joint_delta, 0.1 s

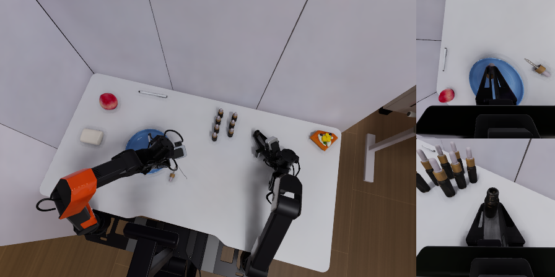R joints -4 133 -50 -69 44 -11, 508 -248 29, 73 64 -22, 66 -75 -1, 22. L joints -44 107 -86 36 19 31, 340 89 123, 54 -10 -84, -79 -41 -46, 5. Camera 131 -117 1021, 30 7 -95, 23 -97 0

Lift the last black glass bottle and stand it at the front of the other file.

R506424543535518489478 L486410608390467451495
